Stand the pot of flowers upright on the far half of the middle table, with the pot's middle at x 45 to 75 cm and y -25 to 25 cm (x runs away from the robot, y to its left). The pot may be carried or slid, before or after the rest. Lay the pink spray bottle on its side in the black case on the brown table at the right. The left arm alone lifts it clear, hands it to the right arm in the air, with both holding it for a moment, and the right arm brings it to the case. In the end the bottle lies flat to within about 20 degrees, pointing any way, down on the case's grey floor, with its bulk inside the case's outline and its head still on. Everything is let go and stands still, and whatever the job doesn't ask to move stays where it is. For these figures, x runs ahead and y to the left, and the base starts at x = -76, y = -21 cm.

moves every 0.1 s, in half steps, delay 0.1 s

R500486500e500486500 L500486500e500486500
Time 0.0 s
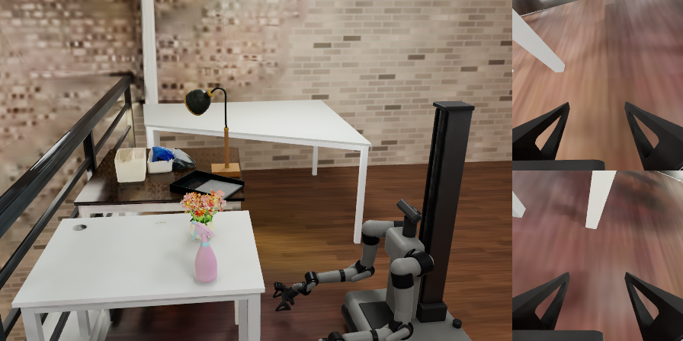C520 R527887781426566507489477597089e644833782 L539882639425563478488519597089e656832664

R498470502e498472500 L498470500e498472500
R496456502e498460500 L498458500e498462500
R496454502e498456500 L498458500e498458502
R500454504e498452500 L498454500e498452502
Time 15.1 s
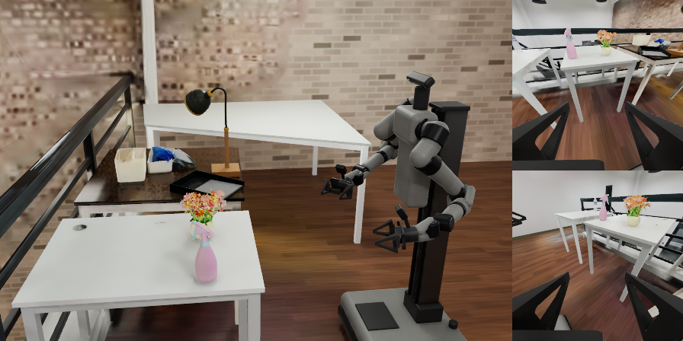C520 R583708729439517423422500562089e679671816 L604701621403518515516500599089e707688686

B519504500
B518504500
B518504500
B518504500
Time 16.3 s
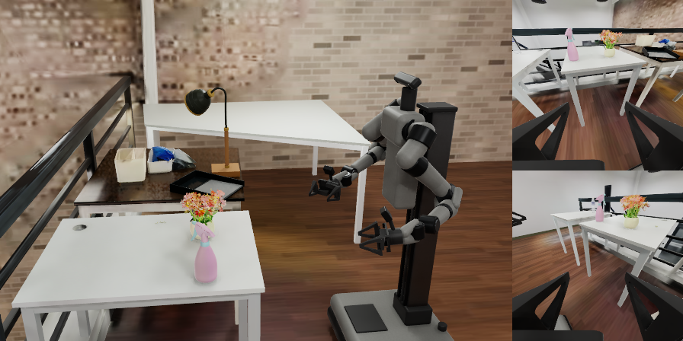C520 R569708725439517423422500562089e665671812 L590701617403518515516500599089e693688682

B519504500
B519504500
B519504500
B519504500
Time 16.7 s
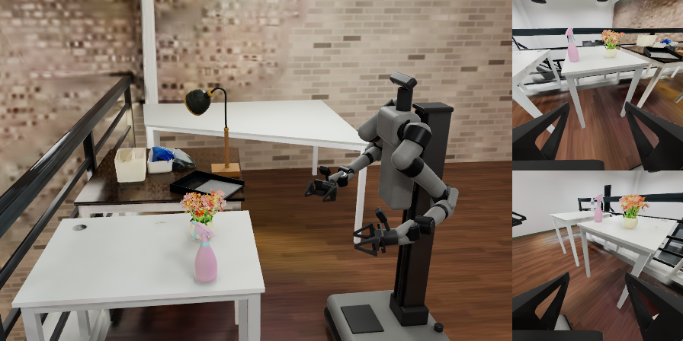C520 R565708724439517423422500562089e661671810 L586701616403518515516500599089e689688681

B519504500
B519504500
B518504500
B518504500
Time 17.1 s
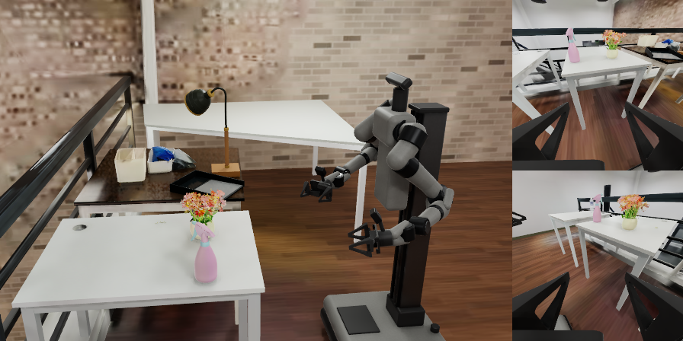C520 R559708722439517423422500562089e655671809 L581701614403518515516500599089e683688680

B518504500
B519504500
B519504500
B519504500
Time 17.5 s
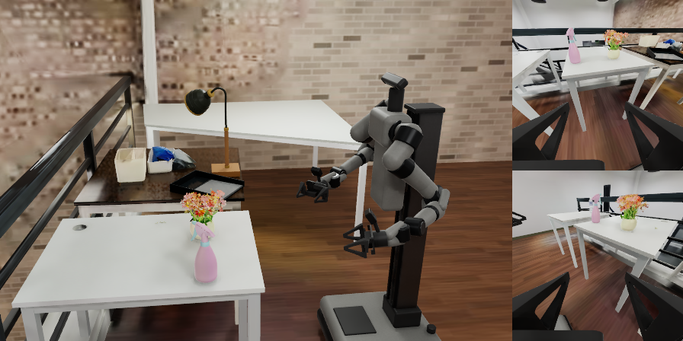C520 R555708721439517423422500562089e650671808 L576701613403518515516500599089e679688678

B519504500
B518504500
B518504500
B518504500
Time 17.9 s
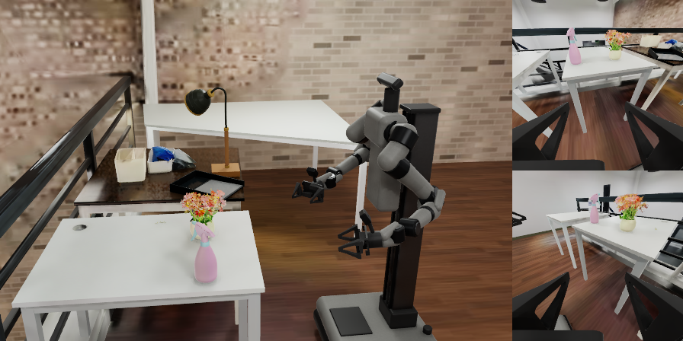C520 R550708719439517423422500562089e646671806 L571701612403518515516500599089e674688677

B519504500
B519504500
B519504500
B519504500
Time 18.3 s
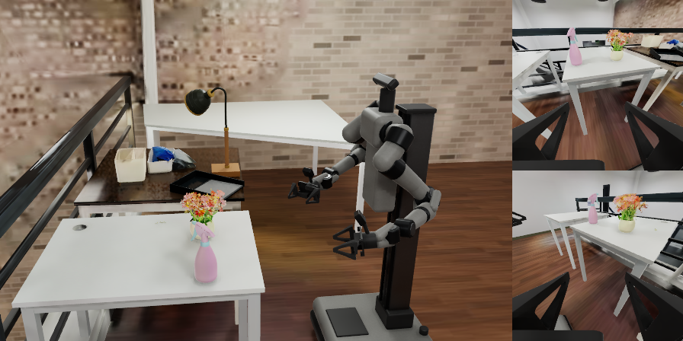C520 R545708718439517423422500562089e641671805 L566701610403518515516500599089e669688676

B518504500
B518504500
B518504500
B519504500
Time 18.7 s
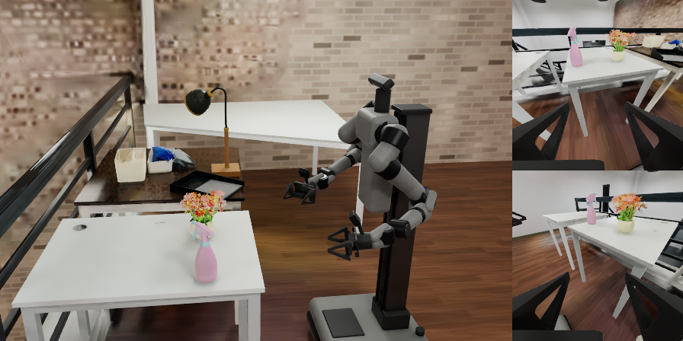C520 R540708717439517423422500562089e636671804 L562701609403518515516500599089e664688674

B519504500
B519504500
B519504500
B519504500
